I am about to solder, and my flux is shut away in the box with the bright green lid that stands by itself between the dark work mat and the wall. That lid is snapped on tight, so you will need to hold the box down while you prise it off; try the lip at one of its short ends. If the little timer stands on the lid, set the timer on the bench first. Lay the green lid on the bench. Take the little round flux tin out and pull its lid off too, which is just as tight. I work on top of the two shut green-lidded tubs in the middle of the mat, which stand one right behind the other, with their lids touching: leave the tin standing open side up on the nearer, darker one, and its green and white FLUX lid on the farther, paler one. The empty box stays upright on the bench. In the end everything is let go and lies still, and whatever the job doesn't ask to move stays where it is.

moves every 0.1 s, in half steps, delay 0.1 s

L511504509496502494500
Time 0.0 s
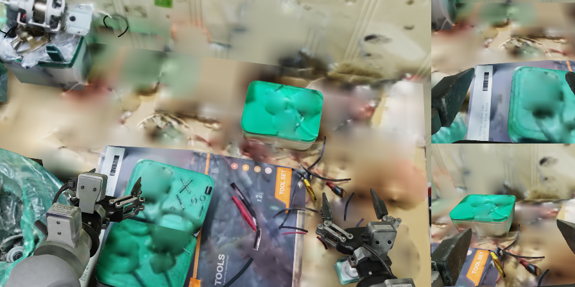C565 R558707325492530595600502508088e574685161 L452710337517559579598500479088e383674206

L519506519491504489500
Re536492503 L528508534489506483491e488502559
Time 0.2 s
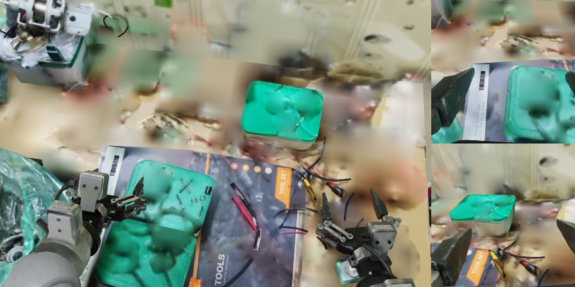C565 R558707325492530595600502508088e574685161 L454711337520560577597497478088e383675208

Re546490505 L533510544484506479491e485498575
R496502498 L533512548485506481488
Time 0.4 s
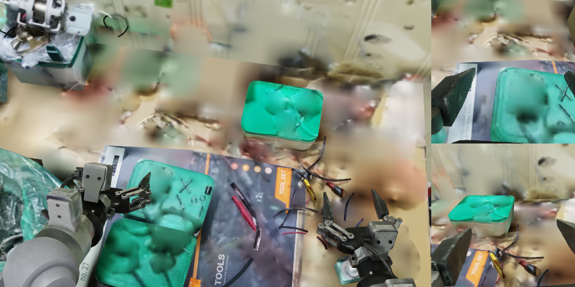C565 R559706326492530595600503507088e576684161 L457712339525562575597490476087e383676212

L535512548484508479493
R499502512494502500500 L539516545482508477490e499502570
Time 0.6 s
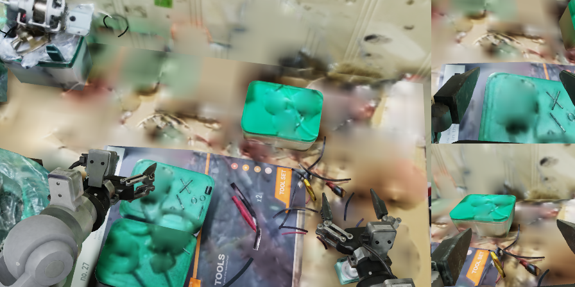C565 R558707325491530595600502509088e578684162 L462714345533565569594479474077e383677220

R498504524488504501500e529522538 L533516548482506477493e493490575
R493498545486506501490e529540564 L533514548484506479490
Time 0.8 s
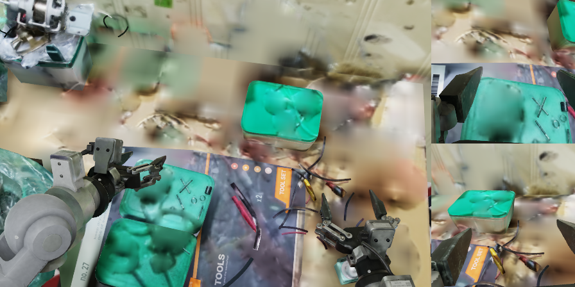C565 R558708326492533594600502508088e578684162 L466716347539565565592471473074e384678225

R490500553482506501490 L535516548483506479493
R488496559480506501486 L539516545482508477490e509498568
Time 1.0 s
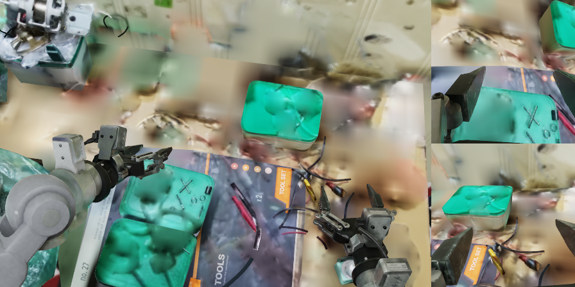C565 R558710331495541591600503504084e580690170 L471718353548566558588460473067e384678233

R490492561480508501491e518554613 L535516548482506477493e501484572
R490492563480508501488e622512646 L527520548483506481491
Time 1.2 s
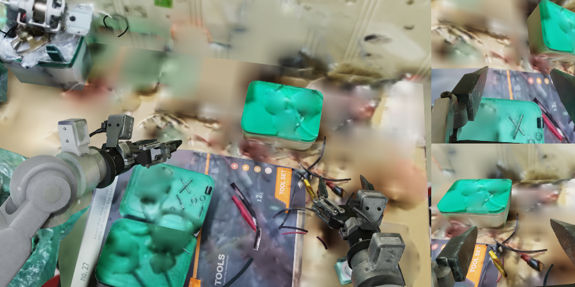C565 R557711336497549587600505501076e581695180 L476719357556564552583451473061e386679240

R490498561480506497492 L535520546483506479494
R496506560477504492489e659456683 L535522544483506479492e509480570
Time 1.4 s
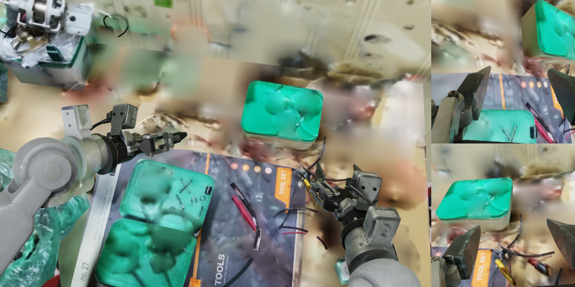C565 R556711342498555583600508497069e590697194 L480721361562563547578443474056e387677247

R496504560477502492492e608454673 L535524544485506481494e507472572
R502502560477504494488 L531526546485506483493
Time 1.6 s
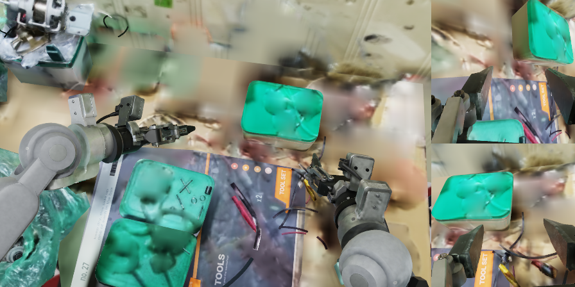C565 R554713348499563578600508494063e604693211 L485723365568560541572435475052e388676253

R504502560477508494492 L533526546485506483495
R506504560478508496488e521458635 L533528544485504483493
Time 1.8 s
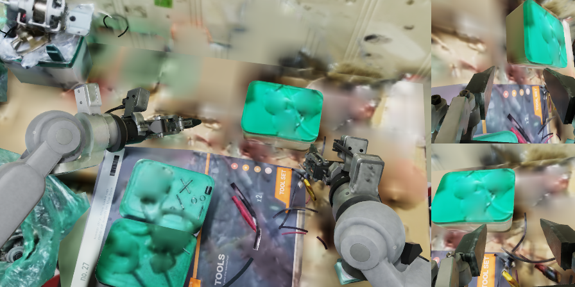C565 R553714353501569572599507492057e608690225 L489725369573557536567429477048e390674260

R508504560478508496492e515452625 L531530544485504485495e523468575
R516504559477510494488 L533530542485506485494e528462578
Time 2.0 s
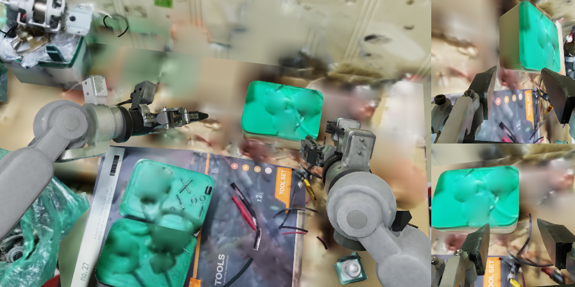C565 R551715359502575566599507490050e609687238 L494727372578554532561423480044e393672267

R512506557478510496492 L527528544487506487500
R510504535486506497495e507458568 L512524529491502493500
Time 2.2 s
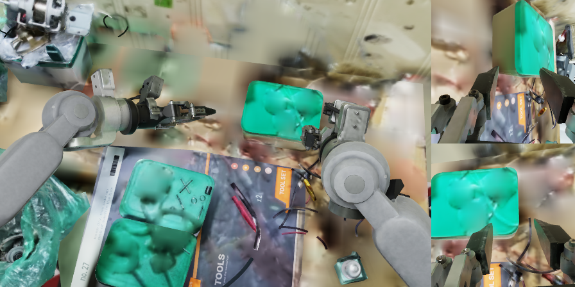C565 R551716365504580559599505487044e608684249 L498730376582550527555419482041e396669274

R518504529490506495492e510458555 L508522526492500495500
R520510525486506495493 L516516521491502493500e527472546
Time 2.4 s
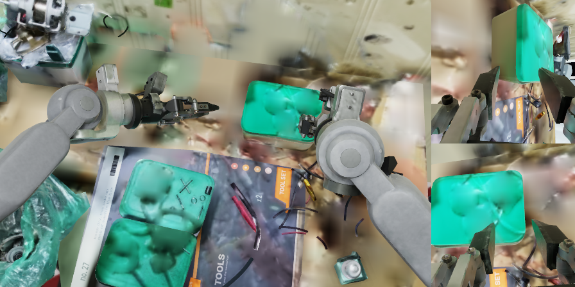C565 R550716368504583556599505485040e607681256 L500732379584548525553417484040e399667279

R518508527486508495495 L520516523493504492500
R516506521488506497500e503460544 L510516521496502496500
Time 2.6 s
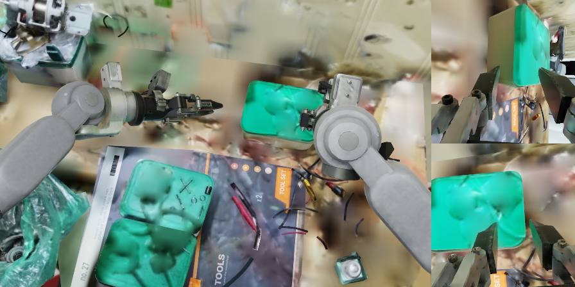C565 R550716371505585552599504484035e606678261 L503732380586546523549414486040e401665283

R515508513490506497500e519452537 L505516516494500496494
R527504512494506494500 L507510514496502496494e520478529
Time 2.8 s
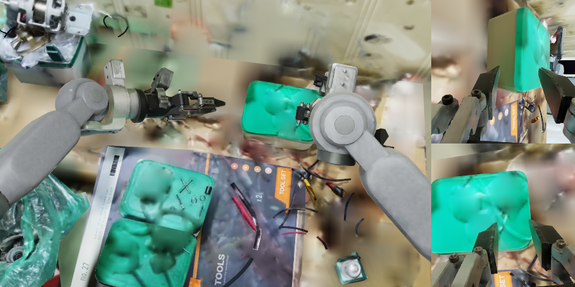C565 R549717373505587549598504483035e605675265 L504734382587544521548413487039e404663286

R525506508494504494500 L507510512496502498495
R520508505494504496500e516462521 L505510514498500498500
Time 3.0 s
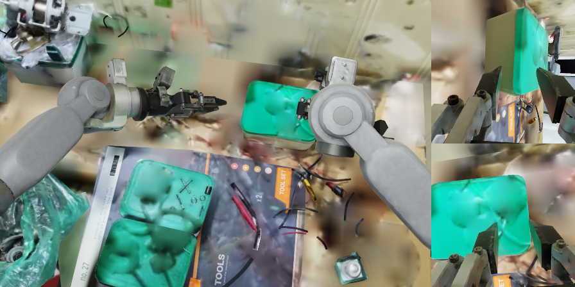C565 R549717375506588548598503482035e606672268 L505735383588543520546412488035e406662289

R518508505492504497500e520454525 L507508512498500496500
R528506506494504494500 L507510508496502496500e522480525
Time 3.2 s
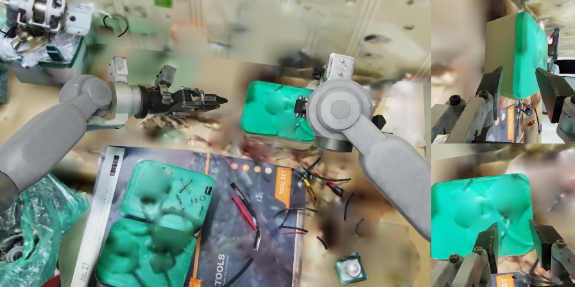C565 R548718376505589546598504482035e606670270 L506735384589542520545411489034e408661291

R528504502496506494500 L502506506e513482519
R522506494498504496500e512484503 L494506504
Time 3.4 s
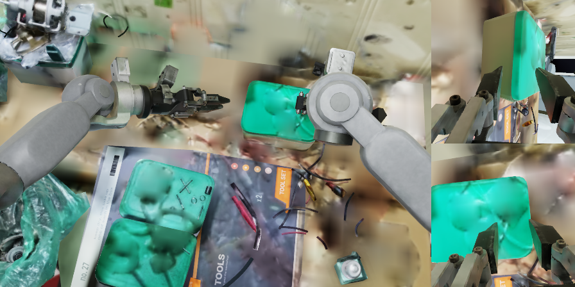C565 R549717377506589545598503481035e607667272 L507736384590541518543410490034e410660293

R520506495e514486499 L496502502
R526506494
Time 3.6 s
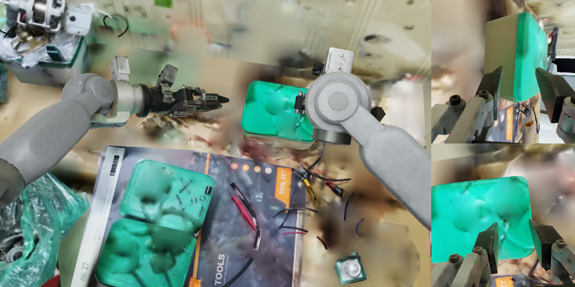C565 R549718377506589545598503481035e607666272 L507736385589541518543411490034e411659294

R524506494
R516504495
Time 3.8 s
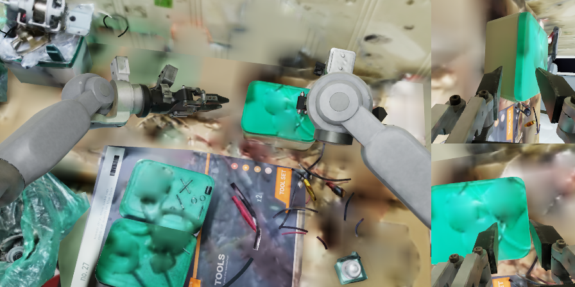C565 R550718377507589545598502480035e608666272 L507736385589541518544411490034e411659294

R510504495
R506502498
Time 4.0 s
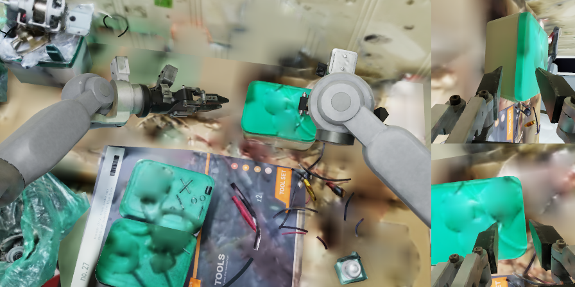C565 R551718377508589544598501480035e608666272 L507736385589541518544411490034e411659294

hold
hold
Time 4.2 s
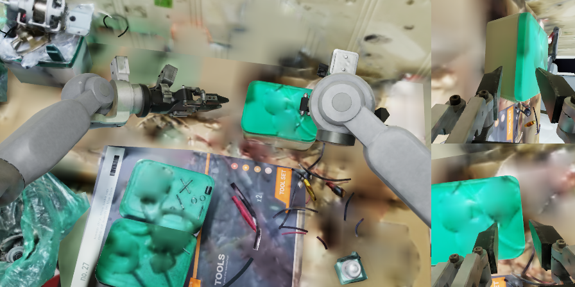C565 R552718376508589544598501480035e609665272 L507736385589541518544411490034e411659294

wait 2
R501512508500500500486 L514504503
R503524516500500500486 L529510508500500496500
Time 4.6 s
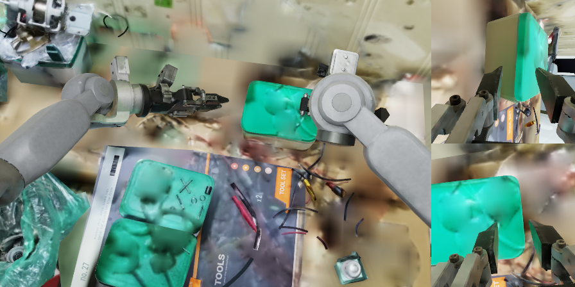C565 R552719377508589544598501480033e609665272 L507736385589541518544411490034e412659294

R506540522498502500478e501480516 L547514511500502494500
R506548524498502500485e501474520 L547522511498502494500e564508526
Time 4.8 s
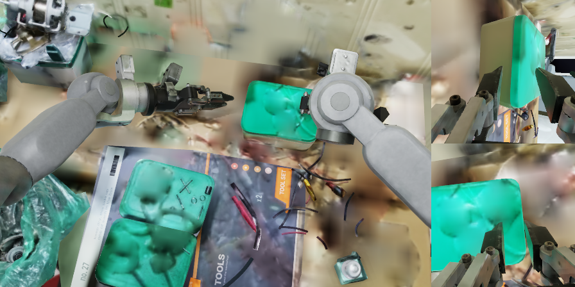C565 R552720378508589545598501480024e608666272 L510736386590540518542410489034e414660295

R514548523500500498482 L537522509e554502522
R513550517500500498490 L523520510
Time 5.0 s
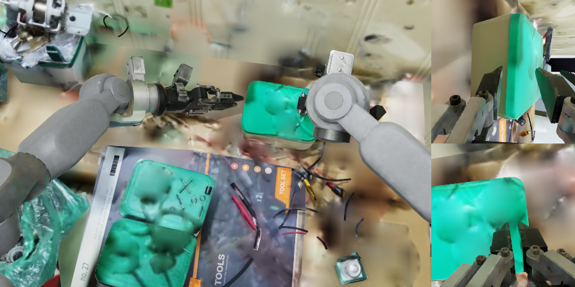C565 R552726381508589544598502479007e608663274 L516738387591537517539409490034e421661297

R504536506 L511508507
R498530496e505476512 L512506503
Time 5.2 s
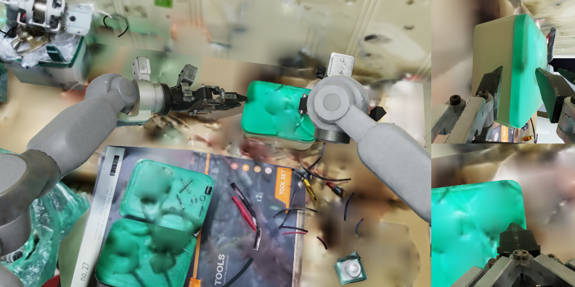C565 R554730383508589544598501479000e608663274 L518739388591538517540409490034e424661299

R496530496e509472513 L514508503
R508520499 L514506501
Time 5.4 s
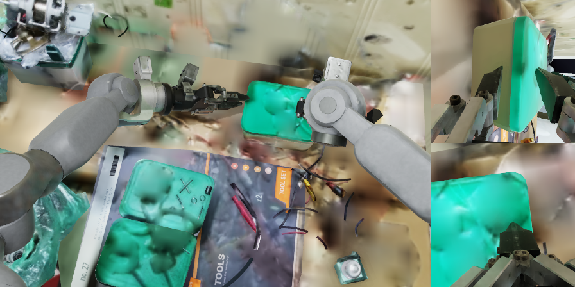C565 R552733382507589544598502479000e608661275 L519740389591538517540409490034e426661299

R506516496 L504506498e511488509
R502514494 L498506496e507486510
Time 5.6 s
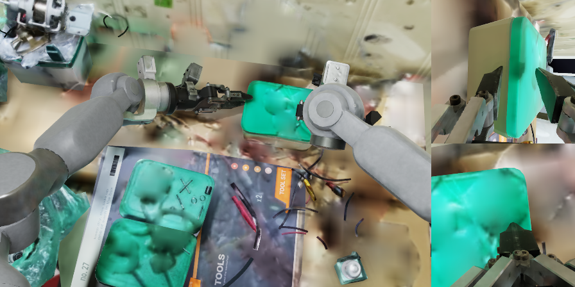C565 R553734382508589544598501479000e609660276 L521740389591537517539409490034e427661299

R502514494e504488504 L498508496500502502466
R502512494e504488506 L504502498500502500466
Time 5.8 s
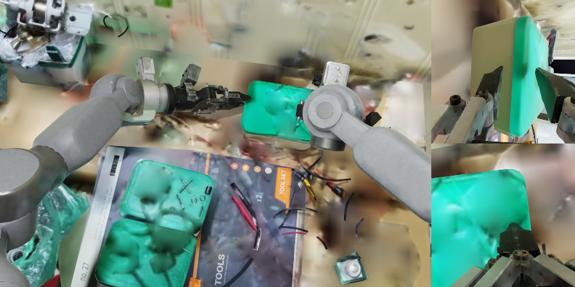C565 R553734382508589545598502479000e609660276 L520740389591538517540409490029e427660300

R502512494 L504502498500500500476
R501512492 L502500498500500498489
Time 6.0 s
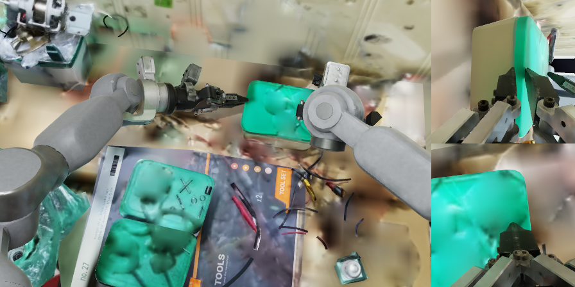C565 R553734382508589545598502479000e610658276 L520740389591538517540409489012e428660300

R501512492 L502500498500500498489
R501512492 L502500498500500500489
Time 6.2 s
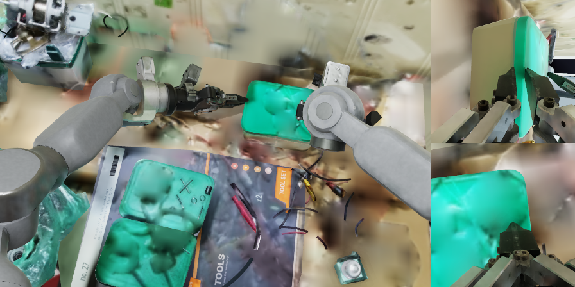C565 R553734382508589545598502479000e610658276 L520741389591537517540409489012e427660300

R501512492
R501512492
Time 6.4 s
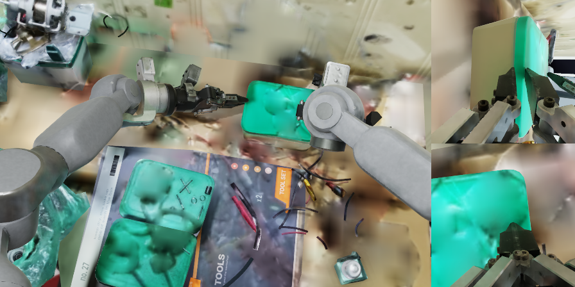C565 R553734382508589545598502479000e610658276 L520741389591537517539409490012e427660300

R502512494 L502494498
R502512494 L502488498
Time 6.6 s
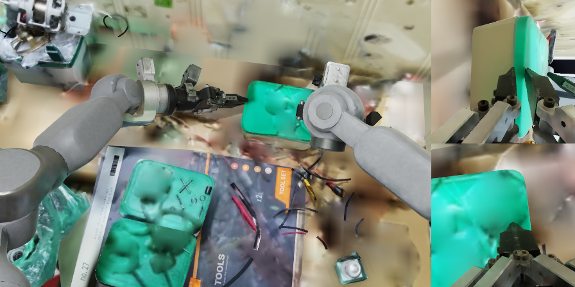C565 R553734382508589545598502479000e610658276 L520741389591538518540409490012e427660300

R501512492 L502484498
R501512492e503484508 L504480500
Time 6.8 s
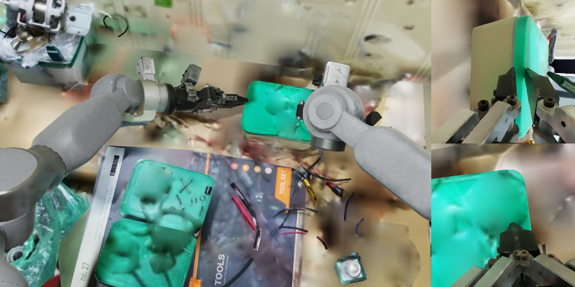C565 R553734382508589545598502479000e610658276 L520740388591538517540409490012e426659300

R501512492e503480510 L504482502e499480508
R502512494 L504478504e499478510
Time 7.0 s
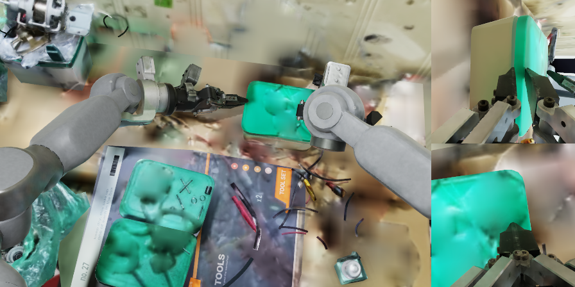C565 R553734382508589545598502479000e610657277 L520740388591539517540409490011e425658300

R499512492 L502476504
R497512492 L502478504
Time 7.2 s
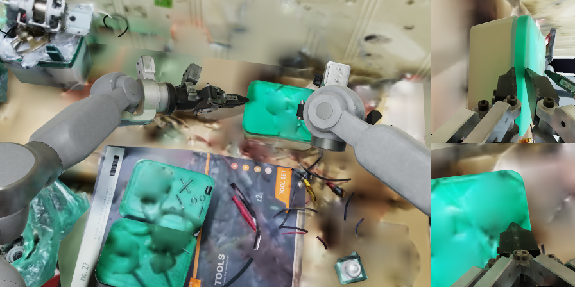C565 R553734382508589545598501479000e610655277 L520739388591539517541409490011e425656301

R497512492 L502484506
R499512492 L504490504
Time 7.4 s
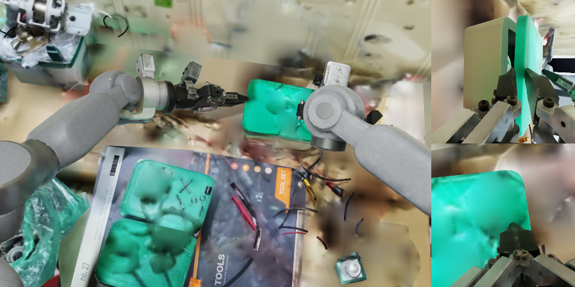C565 R553734382508589545598502479000e610655277 L520737388591539517540409490011e424655301

R499512492 L502490504
R499512492 L502492506
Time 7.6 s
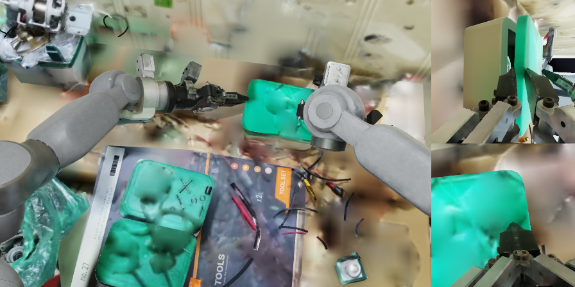C565 R553734382508589545598502479000e610655277 L520737388591539517540409490011e424655301

R499512492 L502492506
R499512492 L502492504
R499512492 L502494504
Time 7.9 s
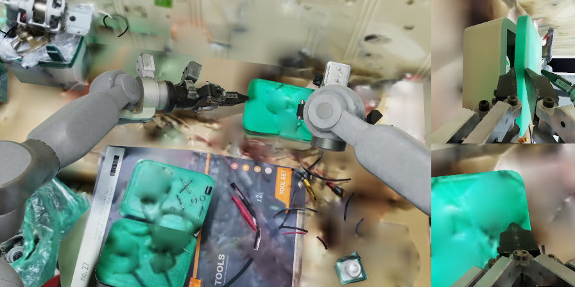C565 R553734382508589545598502479000e610655277 L520737388591538517540409490011e424655301

R499512492 L502494502
R497512492 L502496502
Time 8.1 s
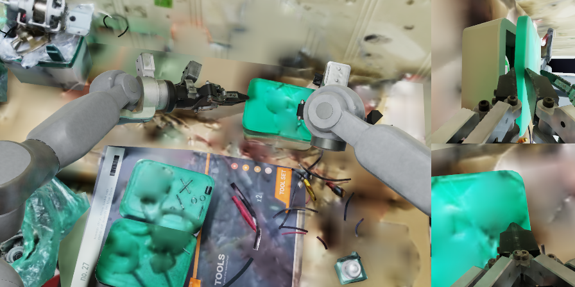C565 R553734382508589545598502479000e610655277 L520737388591538517540409490011e424655301

R497512492
R497512492
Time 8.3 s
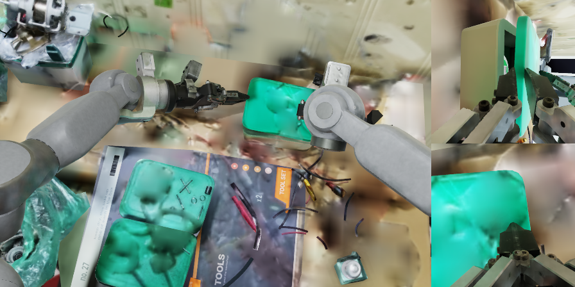C565 R553734382508589545598502479000e610655277 L520736388591538517540409490011e424655301

R497512492
R497496492
R498478494
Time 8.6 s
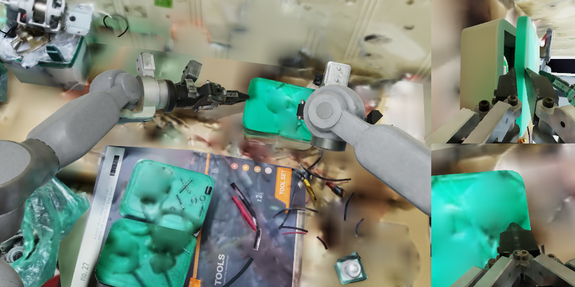C565 R553734382508589545598501479000e610655277 L520736388591538517540409490011e424655301

R496450500498500500514 L500492500498500494490
R497426510500500500506 L500484498497500490490
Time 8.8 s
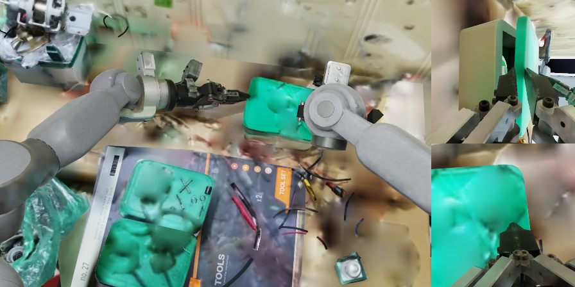C565 R553733381509590543598501479001e611654278 L521735389591537517539408490011e424655301

R497430514502500500505 L496490498497500492490
R484434503500500502520e505456516 L494480496495500484490e506498504
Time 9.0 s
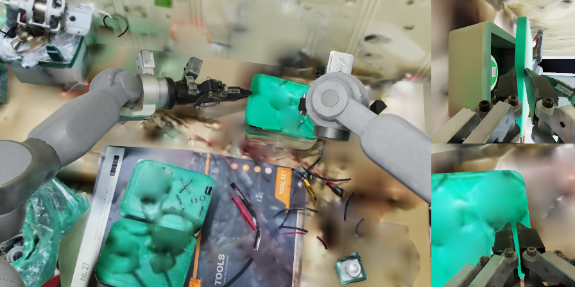C565 R553726381509590542598501479006e611652279 L522732389593533517535407490010e425655302

R471436488494498502522e502448522 L494462498492500476490e508500503
R465430488494498500540 L472474502495498486490
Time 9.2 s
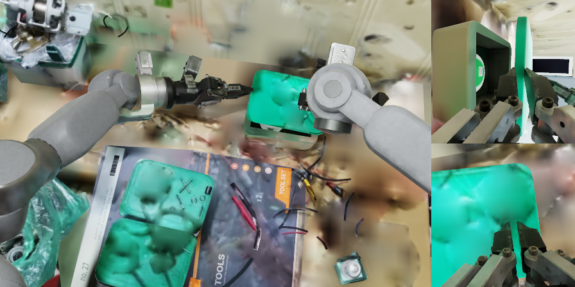C565 R552723380508591541598501478009e611649279 L523729389595527517528404491010e425655302

R459438485494498500535 L453482511498494494490
R457450485494498502540e488454525 L439494512498492500490
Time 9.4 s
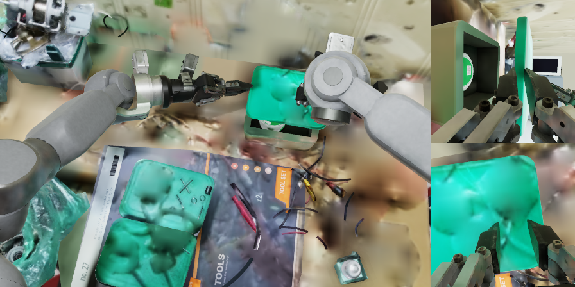C565 R549716378508592537598500478039e611644282 L521725389596520517522403493010e425655302

R463456491494498502528e492446523 L441496512498492504490
R486470501498498498516 L443500512498492506490
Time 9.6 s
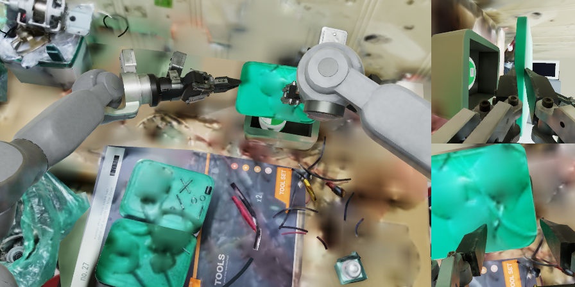C565 R544712376506594534598501478063e610640284 L515723390596520520522403494010e420654301

R496486504502500500506 L443498512500492504490
Re502466506 L443500512500492504490
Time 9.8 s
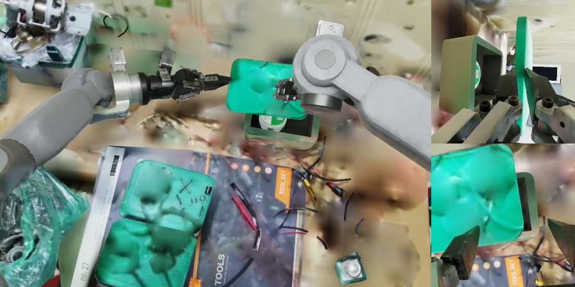C565 R543709376506594534598501479073e609637286 L510722392595522522523403495010e417652300

Re502458506 L441502510500490506490e466472494
R504492506 L441500512500490506490e468470494
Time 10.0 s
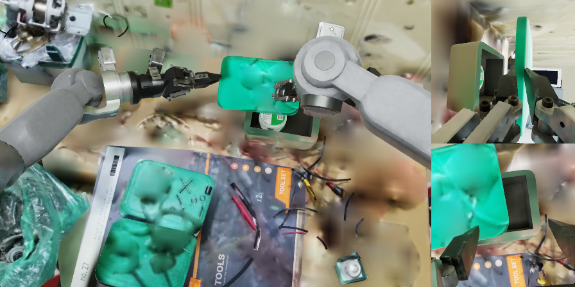C565 R543710375506594534598502478074e610635286 L504722394594522526524403495010e413650299

R500494504 L440508506499494510490
L438510508499492510490
